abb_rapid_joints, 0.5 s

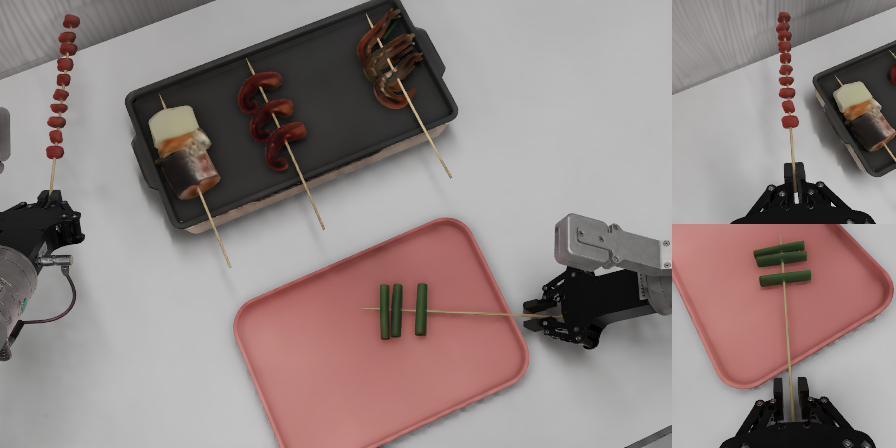R joints -14 67 -35 -114 32 17 25, 243 -151 23, 21 65 -73, 89 -44 -14, 14. L joints -15 56 25 -102 -60 45 5, 508 277 148, 67 -25 -70, -35 -94 0, 3. Camera 153 123 913, 29 -12 -95, -38 -93 0
T_ROB_R: MoveAbsJ [-13.7,66.9,-34.7,-113.6,31.9,16.7,24.7], vmax, fine, tool0;
T_ROB_R: g_MoveTo 13.8;
T_ROB_L: MoveAbsJ [-14.9,55.8,25.3,-102.5,-59.8,44.8,4.6], vmax, fine, tool0;
T_ROB_L: g_MoveTo 2.6;

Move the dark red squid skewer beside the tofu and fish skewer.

T_ROB_R: MoveAbsJ [-17.0,71.4,-27.8,-125.0,45.7,24.5,12.1], vmax, fine, tool0;
T_ROB_R: g_MoveTo 24.7;
T_ROB_L: g_MoveTo 0.0;
